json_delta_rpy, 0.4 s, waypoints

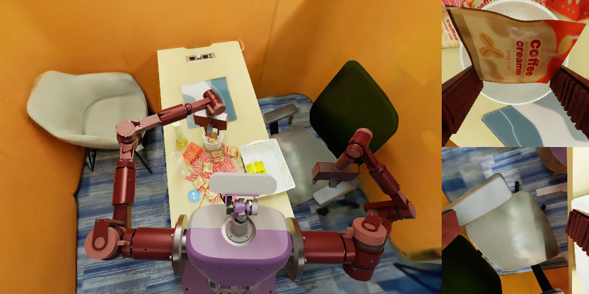R 308 -417 165, -2 -2 -100, 3 100 -3, 92. L 591 105 123, 2 -1 -100, 21 98 -1, 58. Camera -91 45 1225, 47 1 -88, 2 -100 0

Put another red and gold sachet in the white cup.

{"right": {"position": {"x": -0.1, "y": 0.0, "z": -0.2}, "rotation": {"roll": -0.1, "pitch": 0.0, "yaw": 0.0}}, "left": {"position": {"x": -0.9, "y": 1.2, "z": -5.7}, "rotation": {"roll": 1.1, "pitch": 0.4, "yaw": 0.7}, "grip": 0.51}}
